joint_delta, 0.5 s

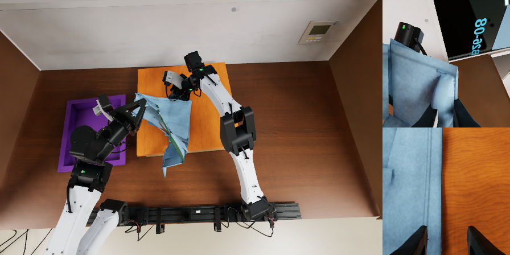R joints 22 138 126 -50 -37 -49, 492 50 140, 13 70 -71, 98 -18 0, 35. L joints -11 47 42 9 28 -79, 292 111 390, 77 -63 6, -17 -12 98, 13. Camera -33 -29 918, 42 0 -91, -3 -100 -1

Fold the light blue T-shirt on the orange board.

R509512495499504504499 L500500500500500500487
